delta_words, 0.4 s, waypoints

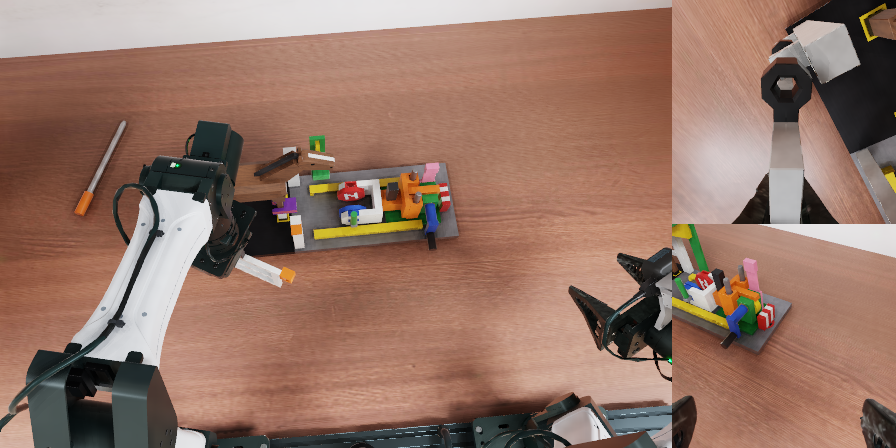R 352 691 171, -48 44 76, 85 0 53, 78. L -146 776 229, 0 100 0, 41 0 91, 7. Camera 910, 1 94 33, 100 -1 0

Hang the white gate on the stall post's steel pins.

R right 0 open 1 L right 1 down 8 near 1 tipaway 0 close 7
